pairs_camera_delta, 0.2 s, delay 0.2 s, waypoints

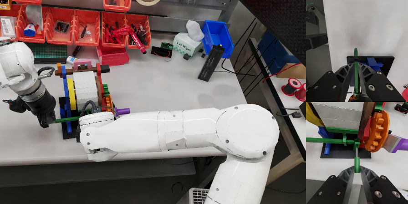R -170 110 870, -18 9 98, 96 -18 19, 14. L -327 60 871, 6 54 84, -28 -80 54, 7. Camera 858, 18 -58 -79

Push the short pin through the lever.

R: position x=+0 y=+0 z=+0 rotation rx=-0.1 ry=-0.1 rz=+0.1 grip=-14 | L: position x=+5 y=-1 z=+1 rotation rx=-0.5 ry=-0.1 rz=+0.5 grip=-7
